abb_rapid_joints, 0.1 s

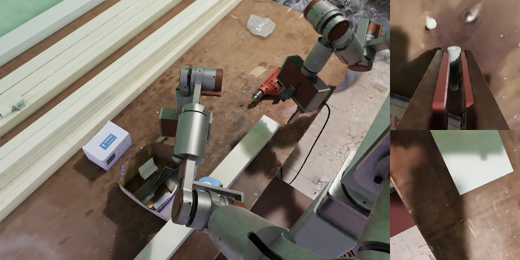R joints 130 -77 -125 -117 47 122 -3, 292 -158 129, 12 22 -97, 89 -46 0, 78. L joints -125 -104 148 -68 -23 103 -1, 488 97 37, -5 7 -100, -86 -52 0, 5. Camera 141 504 914, 35 -45 -82, -79 -61 0
T_ROB_R: MoveAbsJ [129.6,-77.5,-124.5,-116.6,47.1,121.8,-3.1], vmax, fine, tool0;
T_ROB_R: g_MoveTo 78.3;
T_ROB_L: MoveAbsJ [-124.8,-103.9,148.0,-67.7,-22.7,102.6,-0.7], vmax, fine, tool0;
T_ROB_L: g_MoveTo 4.7;

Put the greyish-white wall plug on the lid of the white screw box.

T_ROB_R: g_MoveTo 76.2;
T_ROB_L: MoveAbsJ [-125.1,-103.9,147.8,-69.2,-22.9,104.0,-1.5], vmax, fine, tool0;
T_ROB_L: g_MoveTo 0.0;
